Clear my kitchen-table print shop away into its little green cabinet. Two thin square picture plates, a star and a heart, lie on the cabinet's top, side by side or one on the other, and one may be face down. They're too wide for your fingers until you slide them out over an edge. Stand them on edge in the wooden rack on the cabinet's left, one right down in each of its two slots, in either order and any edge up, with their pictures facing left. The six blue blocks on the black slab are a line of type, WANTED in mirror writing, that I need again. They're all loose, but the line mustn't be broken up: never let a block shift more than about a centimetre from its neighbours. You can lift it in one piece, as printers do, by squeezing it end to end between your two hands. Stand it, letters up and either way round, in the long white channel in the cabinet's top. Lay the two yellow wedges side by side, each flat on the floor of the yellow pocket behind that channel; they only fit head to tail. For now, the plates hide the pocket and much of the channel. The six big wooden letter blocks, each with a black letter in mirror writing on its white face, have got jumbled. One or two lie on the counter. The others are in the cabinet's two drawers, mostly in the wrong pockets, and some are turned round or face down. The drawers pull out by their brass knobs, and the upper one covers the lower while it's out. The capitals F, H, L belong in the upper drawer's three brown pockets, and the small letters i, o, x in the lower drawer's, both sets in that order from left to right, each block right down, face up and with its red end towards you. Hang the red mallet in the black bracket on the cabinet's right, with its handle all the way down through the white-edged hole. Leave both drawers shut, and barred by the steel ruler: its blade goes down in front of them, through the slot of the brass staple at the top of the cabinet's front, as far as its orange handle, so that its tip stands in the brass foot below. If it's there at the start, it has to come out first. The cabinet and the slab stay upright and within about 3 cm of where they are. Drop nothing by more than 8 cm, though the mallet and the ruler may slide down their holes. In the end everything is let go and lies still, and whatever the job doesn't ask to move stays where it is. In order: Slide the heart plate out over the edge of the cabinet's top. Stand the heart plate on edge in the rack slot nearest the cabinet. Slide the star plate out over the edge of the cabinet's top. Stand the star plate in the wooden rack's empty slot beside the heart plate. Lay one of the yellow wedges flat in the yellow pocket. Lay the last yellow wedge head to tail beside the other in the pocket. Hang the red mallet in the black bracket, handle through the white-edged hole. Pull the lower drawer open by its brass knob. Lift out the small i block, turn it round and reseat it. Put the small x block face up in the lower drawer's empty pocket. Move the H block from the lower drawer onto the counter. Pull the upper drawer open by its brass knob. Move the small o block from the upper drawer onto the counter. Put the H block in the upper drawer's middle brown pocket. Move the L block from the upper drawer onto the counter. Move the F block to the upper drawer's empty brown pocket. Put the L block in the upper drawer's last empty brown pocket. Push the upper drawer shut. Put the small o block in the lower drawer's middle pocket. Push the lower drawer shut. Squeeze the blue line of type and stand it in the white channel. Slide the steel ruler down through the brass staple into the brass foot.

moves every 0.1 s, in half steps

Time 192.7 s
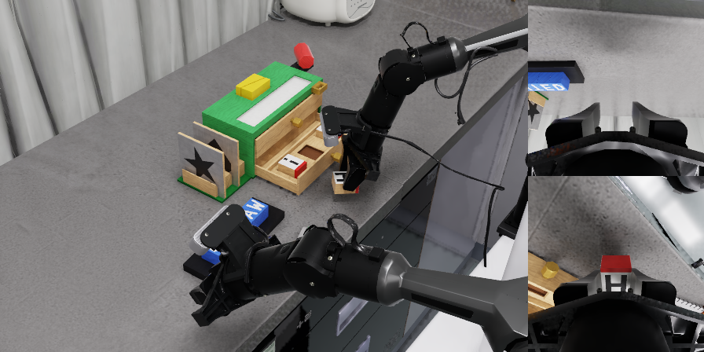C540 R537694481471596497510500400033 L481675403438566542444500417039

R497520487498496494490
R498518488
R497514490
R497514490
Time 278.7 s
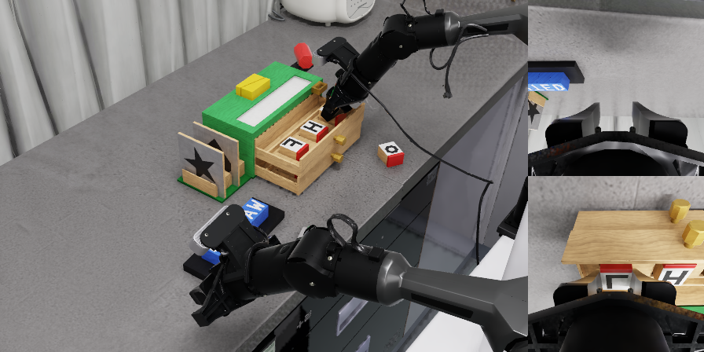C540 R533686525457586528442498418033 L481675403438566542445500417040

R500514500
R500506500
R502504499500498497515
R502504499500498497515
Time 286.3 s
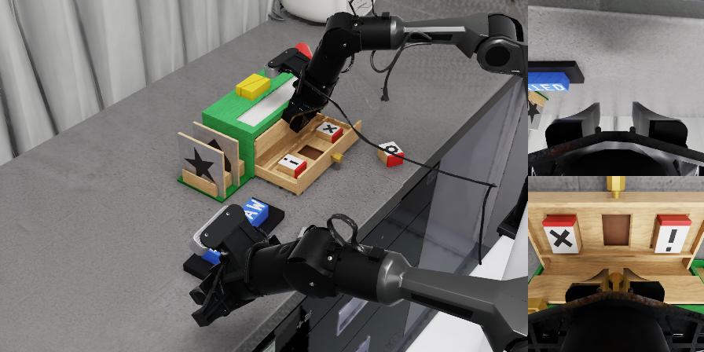C540 R516688516472594519442499418017 L481675403438566542445500417040

R493496504
R493496504
R494496502
R494496502
R493496504
R493496504
R493496504
R493496504
R493496504501500504520
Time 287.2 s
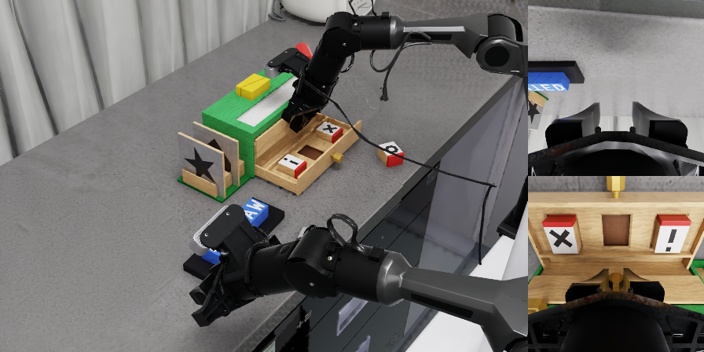C540 R516688516472594519442499418019 L481675403438566542445500417040

R494496502501500504520
R495496504501500504515
R504492502
R504492502
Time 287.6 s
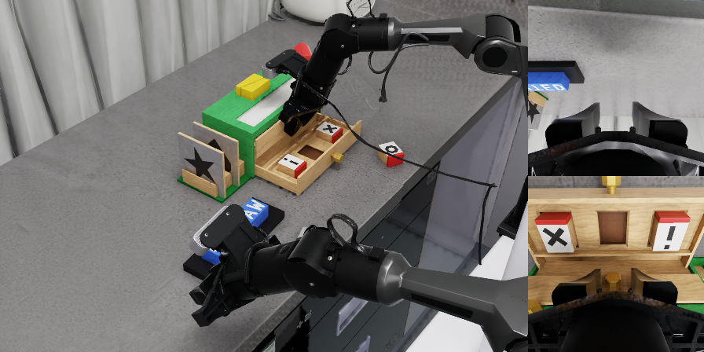C540 R515689516470594518442497418035 L481675403438566542445500417040

R504492502
R504492502
R507476499
R512460498
R513448494
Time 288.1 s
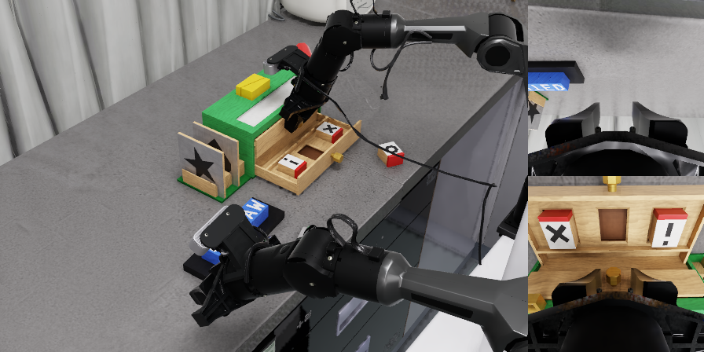C540 R515686516469593519442497418035 L481675403438566542445500417040

R518444490
R539466488499508493500
R559492487495514488500
R578510481493522488500
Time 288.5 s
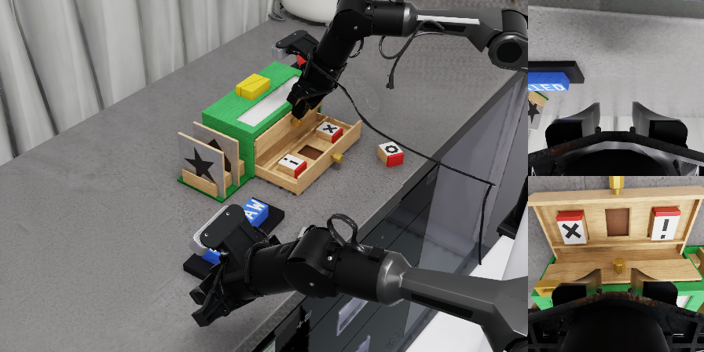C540 R520679516469593520439497421035 L481675403438566542445500417040

R590520479493528488500
R593520480494530490505
R590518479494528492505
R587522479494528492519
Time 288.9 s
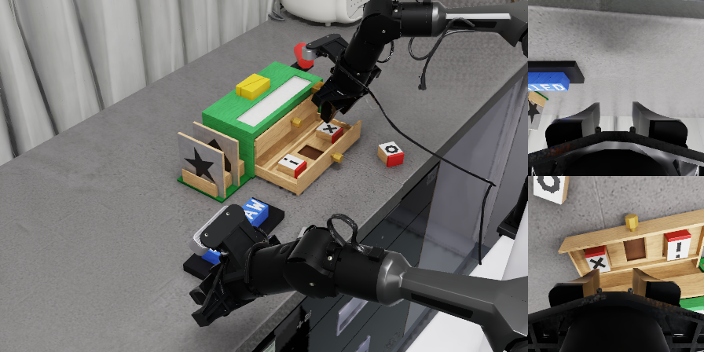C540 R535680513475594522426496433044 L481675403438566542445500417040

R587528479495528491517
R588534481495528491508
R587538482495528491500
R559532487497520490500
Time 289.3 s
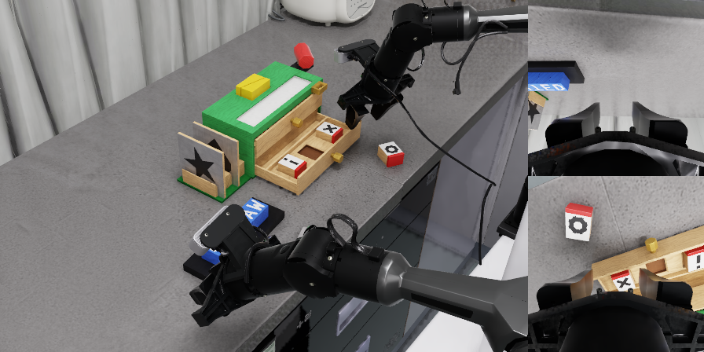C540 R548682511478595523416494446056 L481675403438566542445500417040

R551534489497518490500
R548538489495516488500
R551542489497516487500
R539536491497510487500
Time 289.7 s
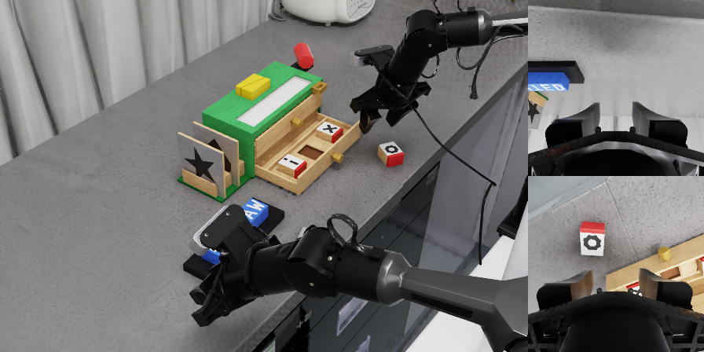C540 R555684510480595524411492454056 L481675403438566542445500417040

R533534493498510486500
R532534494498508486500
R532536494497508484500
R529536494497508484500
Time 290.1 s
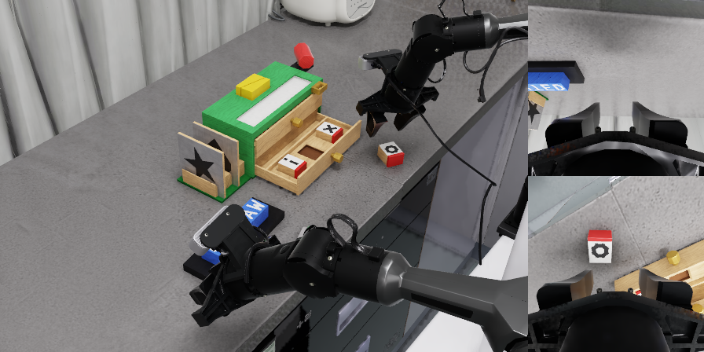C540 R558686509481595524409492459056 L481675403438566542445500417040

R529534494497506484500
R529534494498506486500
R530534496498506486500
R526532497500506484500
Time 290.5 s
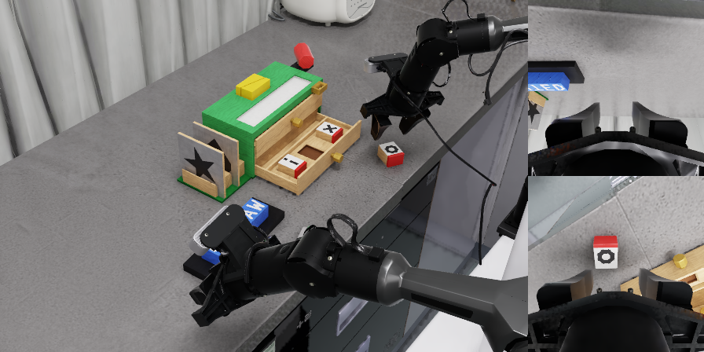C540 R561688509482595524408492462056 L481675403438566542445500417040

R520530496499504483500
R517526496499502483500
R517526496499500483500
R516526497499500483500
R516526497499500483500
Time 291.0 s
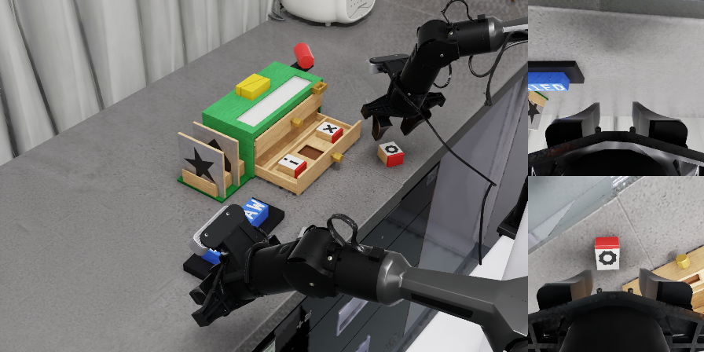C540 R561688509483595525407493463056 L481675403438566542445500417040

R516524497498500486500
R513518497499500490500
R509510498499500493500
R504504499
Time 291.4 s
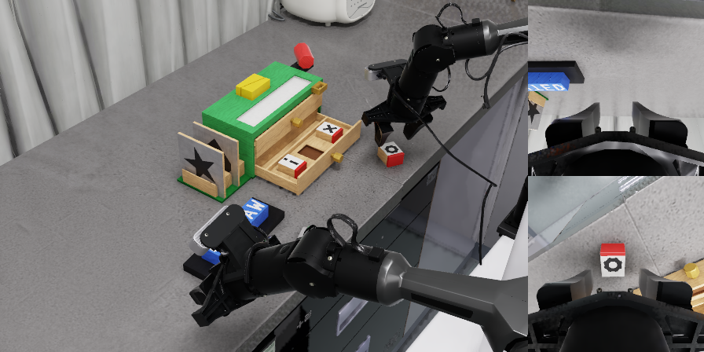C540 R563691509488596524407498463056 L481675403438566542445500417040

hold
hold
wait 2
R500512503
R501526504501502502500
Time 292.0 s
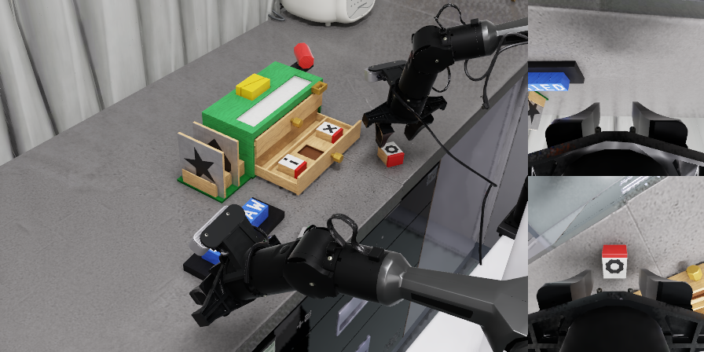C540 R564692509489596524407499463056 L481675403438566542445500417040

R501534504
R501530504
R498524504
R498522504
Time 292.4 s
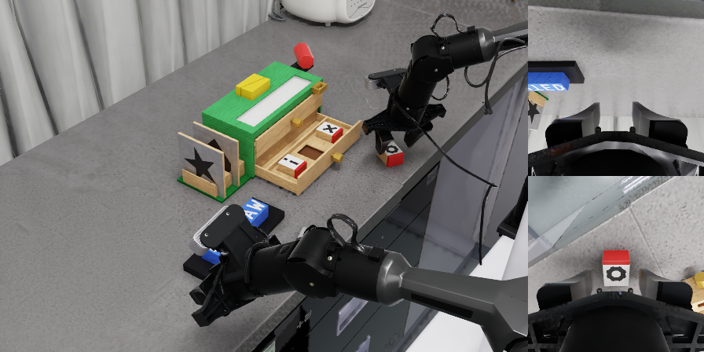C540 R564696509489596525407499464056 L481675403438566542445500417040

R497522505
R497522505
R498522507
R500520506
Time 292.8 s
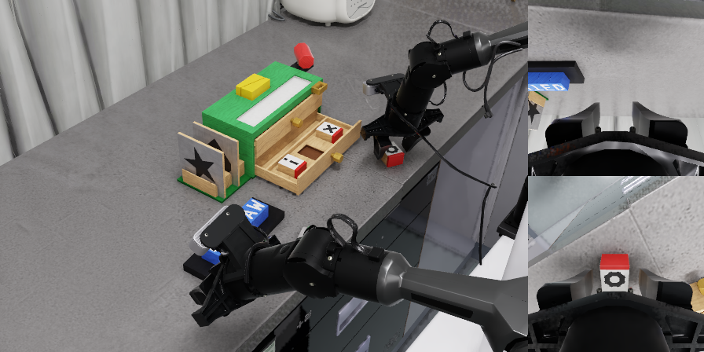C540 R563699509489596525407499463056 L481675403438566542445500417040

R501514504
R501508504
R501506504
R501504504
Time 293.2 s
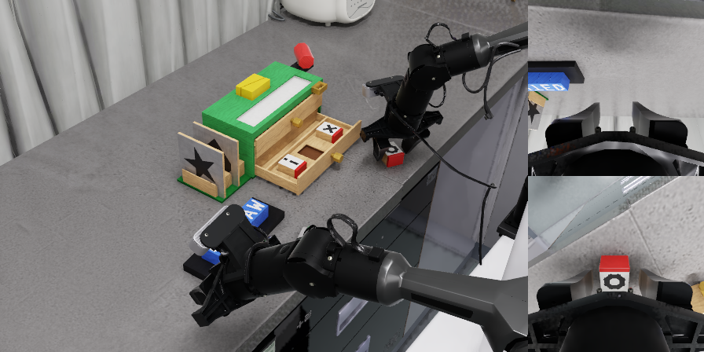C540 R563700509489596525407499463056 L481675403438566542445500417040

R501504504
R501504504
R503504503
hold
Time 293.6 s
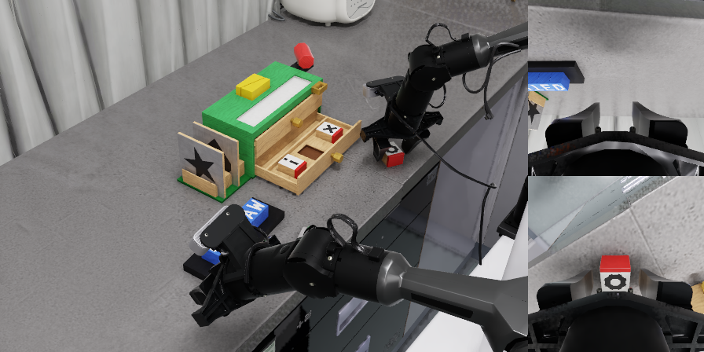C540 R564700510489596525407498464056 L481675403438566542445500417040

hold
hold
hold
R500498500500500500460
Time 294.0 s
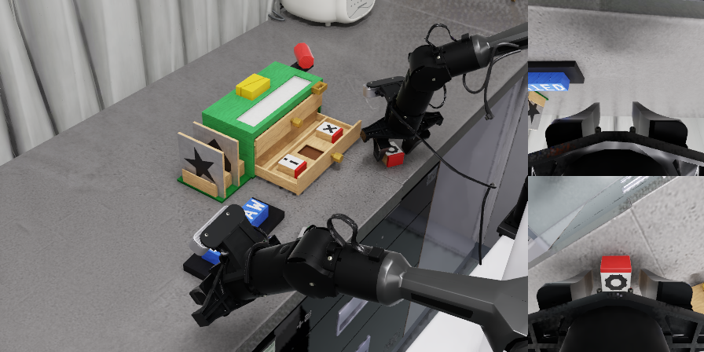C540 R564700510489596525407498464056 L481675403438566542445500417040

R500498500500500500460
R500498500500500500460
R500500500500500500468
R500500500500500500468
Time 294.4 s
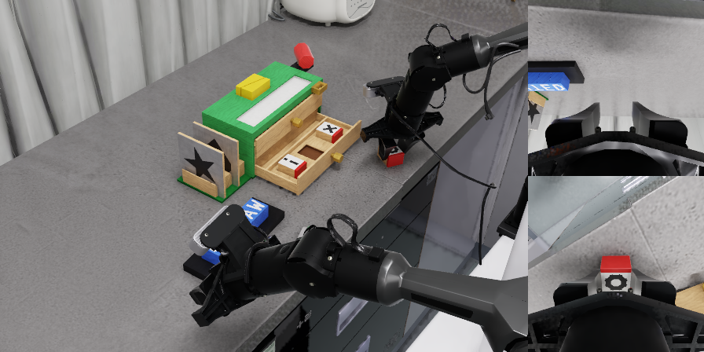C540 R564700510489596525407498464033 L481675403438566542445500417040

R500498500500500500468
R500474500
R498448501
R472438500500492506490
R449440498501482510490
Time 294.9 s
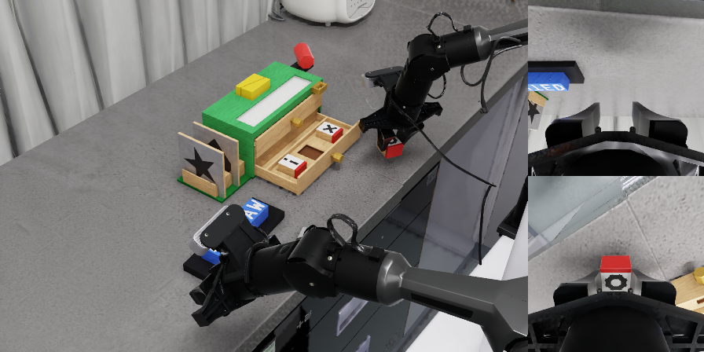C540 R561694510488596525407498463033 L481675403438566542445500417040

R435440497502476514490
R429436497504472517490
R432432494504472517490
R435428494505472519490
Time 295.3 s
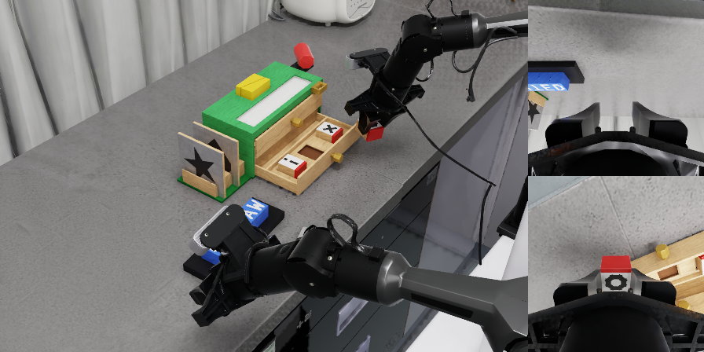C540 R550685511476594525413491451033 L481675403438566542445500417040

R432428494507472520490
R431428493507472520490
R423438492507470518490
R414448491507470515490
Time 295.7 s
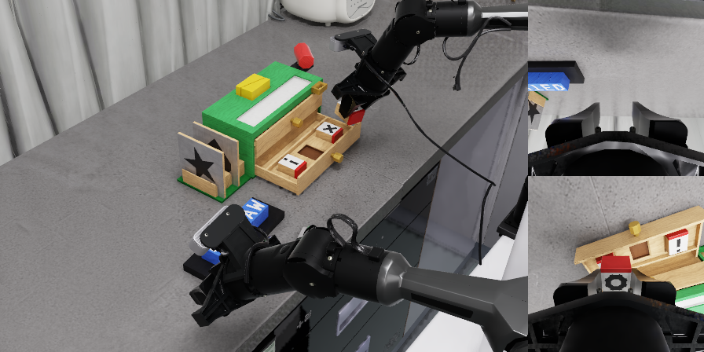C540 R540676512466591524422487439033 L481675403438566542445500417040

R417480491505470506490
R422504487503470500490
R436524486500472494490
R447530484499474493490
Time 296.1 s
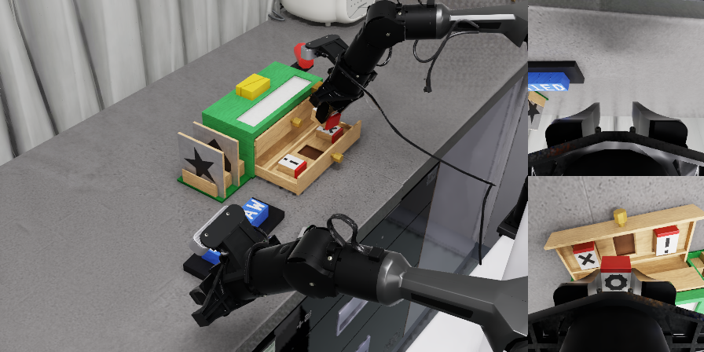C540 R529681512468592520431492429033 L481675403438566542445500417040

R464512486499482498490
R470506486500484500490
R473502486498486501490
R474502485498486501490
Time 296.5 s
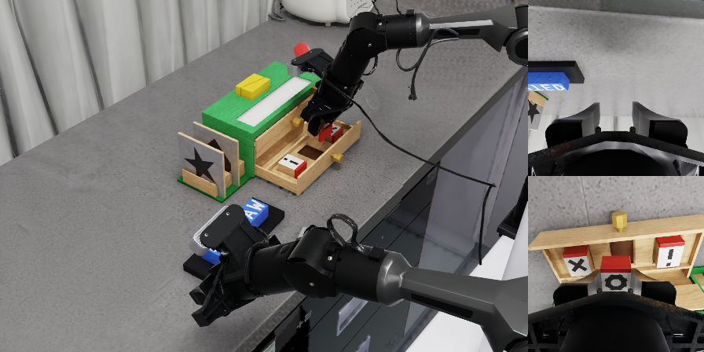C540 R526687512473594518435496424033 L481675403438566542445500417040

R479492484498488504490
R482488484500490506490
R483486486498490507490
R480486485498490507490
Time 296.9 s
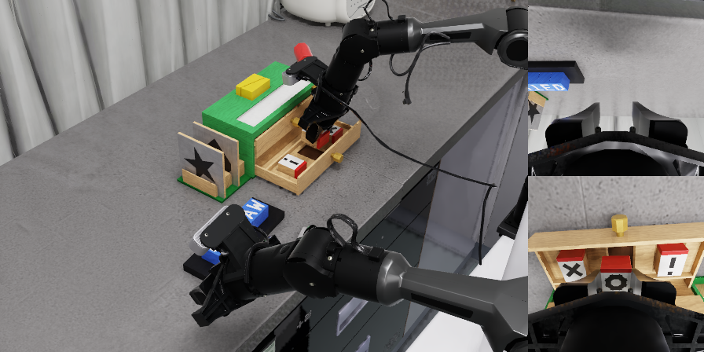C540 R525691512475595517438498422033 L481675403438566542445500417040

R480486485498490507490
R480486488498492507490
R481486487498492507490
R483482489498492507490
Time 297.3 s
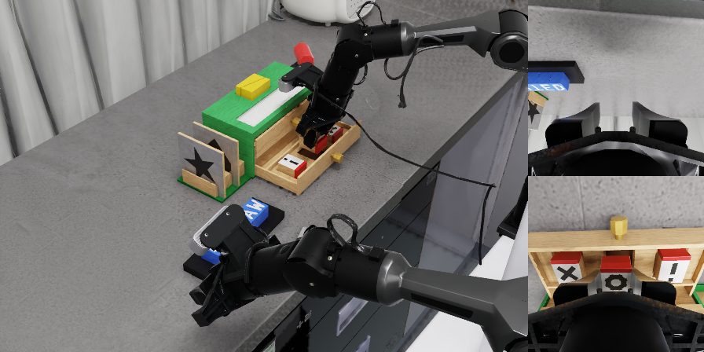C540 R524694512477596516440499420033 L481675403438566542445500417040

R484476487499494508490
R485470489498496510490
R487468487498496510490
R490468488498496510490
